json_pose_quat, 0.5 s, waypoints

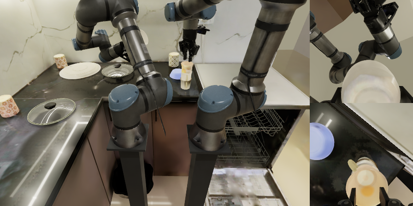R 451 -111 192, 0 0 -100, -76 -65 0, 38. L 437 164 307, -34 -82 45, 85 -6 53, 81. Camera -560 5 579, 82 7 -57, 7 -100 -3
{"right": {"position": [0.451, -0.111, 0.192], "rotation": [0.000, -0.908, 0.419, 0.001], "gripper": 0.038}, "left": {"position": [0.437, 0.164, 0.307], "rotation": [0.672, 0.504, 0.141, -0.524], "gripper": 0.081}}

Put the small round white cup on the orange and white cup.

{"left": {"position": [0.449, 0.145, 0.333], "rotation": [0.696, 0.456, 0.145, -0.535], "gripper": 0.041}}
